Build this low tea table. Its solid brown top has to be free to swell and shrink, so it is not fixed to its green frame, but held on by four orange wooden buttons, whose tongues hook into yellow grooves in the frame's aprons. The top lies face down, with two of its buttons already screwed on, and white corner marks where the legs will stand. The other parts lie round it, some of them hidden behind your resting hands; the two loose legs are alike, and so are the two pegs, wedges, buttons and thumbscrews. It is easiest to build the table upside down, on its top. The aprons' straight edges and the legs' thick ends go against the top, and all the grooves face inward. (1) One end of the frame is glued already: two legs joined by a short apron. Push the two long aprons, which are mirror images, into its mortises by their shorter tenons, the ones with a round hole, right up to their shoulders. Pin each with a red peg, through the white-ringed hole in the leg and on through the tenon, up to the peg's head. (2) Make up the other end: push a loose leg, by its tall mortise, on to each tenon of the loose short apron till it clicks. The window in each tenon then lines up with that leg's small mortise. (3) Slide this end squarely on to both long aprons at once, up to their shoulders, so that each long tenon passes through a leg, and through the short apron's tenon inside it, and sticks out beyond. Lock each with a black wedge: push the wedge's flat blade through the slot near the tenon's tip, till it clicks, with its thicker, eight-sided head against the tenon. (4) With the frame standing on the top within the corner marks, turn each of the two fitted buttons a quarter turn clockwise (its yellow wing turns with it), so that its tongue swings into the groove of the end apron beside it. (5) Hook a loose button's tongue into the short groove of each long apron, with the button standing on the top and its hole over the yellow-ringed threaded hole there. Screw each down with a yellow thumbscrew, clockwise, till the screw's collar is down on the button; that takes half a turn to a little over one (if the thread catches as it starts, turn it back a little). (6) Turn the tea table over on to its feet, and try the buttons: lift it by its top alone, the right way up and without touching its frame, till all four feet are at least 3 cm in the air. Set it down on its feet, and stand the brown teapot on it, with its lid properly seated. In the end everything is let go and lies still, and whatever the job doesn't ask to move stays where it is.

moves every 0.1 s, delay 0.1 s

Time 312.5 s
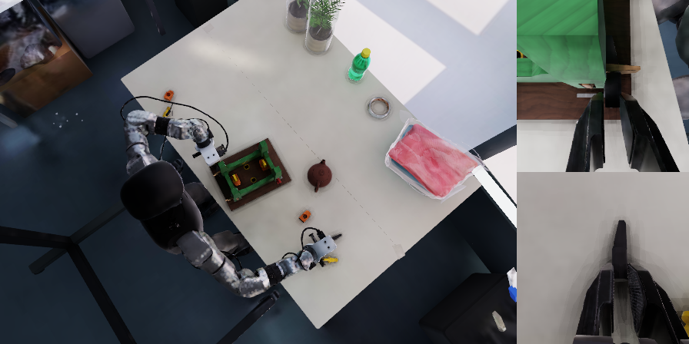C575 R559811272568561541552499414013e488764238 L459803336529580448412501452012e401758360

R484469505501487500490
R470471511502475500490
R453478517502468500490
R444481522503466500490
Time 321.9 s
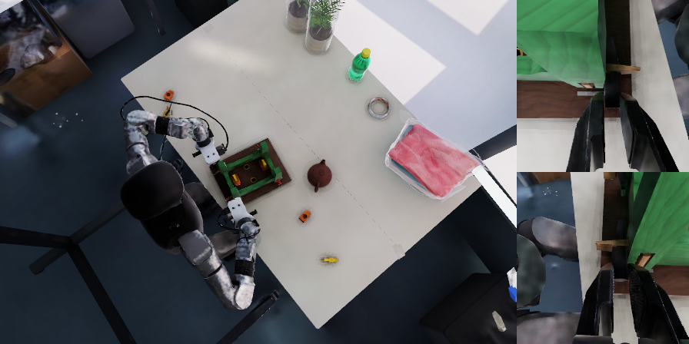C575 R474803305462560571589501546013e482762229 L459804336529580447412500453012e400758360

R498498503 L499500501501499500490
R498498505502498501490 L499501501501498500490
R498498505
R498498504
R498497503
R498497503
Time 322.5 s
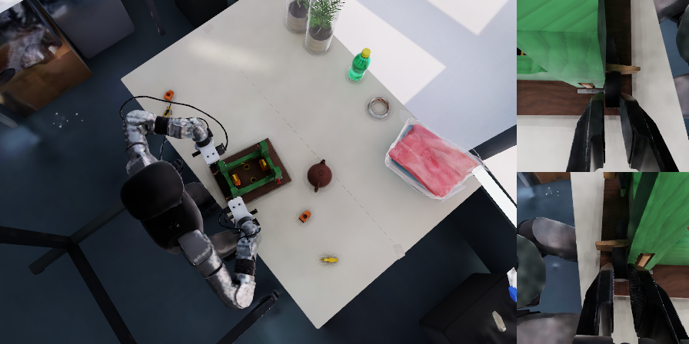C575 R474803305462560570588502547013e483762230 L459804336530580448413501452012e400758360

R498497503
R498497503
R498497503
R498497503
R498498503502498500490 L500501500500498500490
R498498503502497500490
R498498503502497500490
R497498502
R497498502
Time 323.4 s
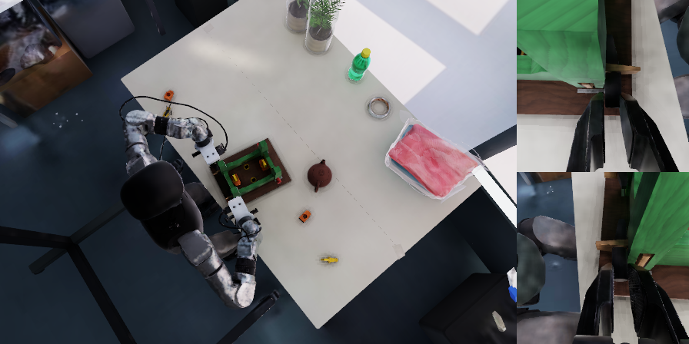C575 R474803305461560569588502548013e483762231 L459804336530580448413501451012e400758360

R497498503
R497498503
R497498502
R497498502
R497498502
R497498502502499501514 L500501499500499500514
R497498502502499501512 L500501499500499500512
R499499501501500501509 L499500498500500500508
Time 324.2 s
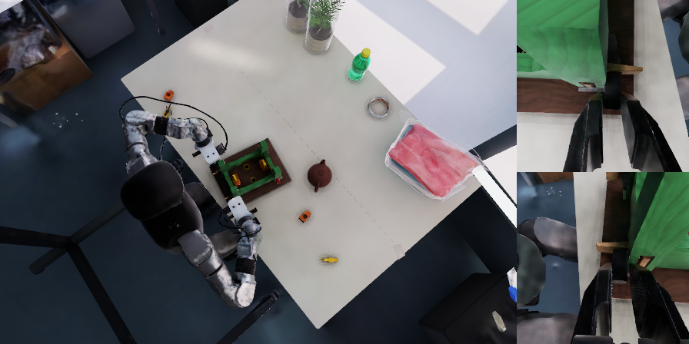C575 R473802306459559570587501550019e483762231 L459804337531580449414501449019e400758360

R503502499 L500498497
R503502499 L500498497
R503502499 L500498498
R508494490 L497489504
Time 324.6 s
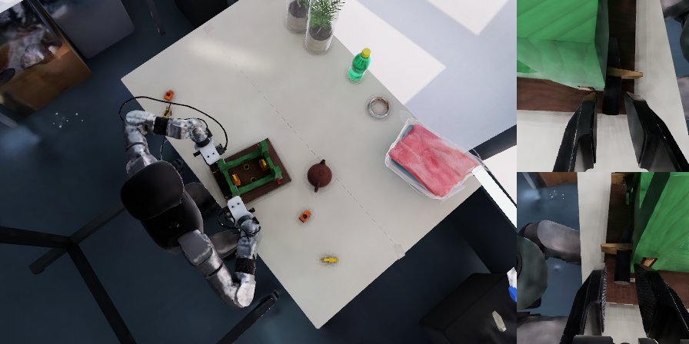C575 R472802306458558570586502550024e483762230 L459804337531581449414501448023e399758360

R512486482 L493479510
R516481486498490492500 L495474518496491495500
R517478497498480486500 L497475520492482491500
R519481510496474481500 L502478521490475487500
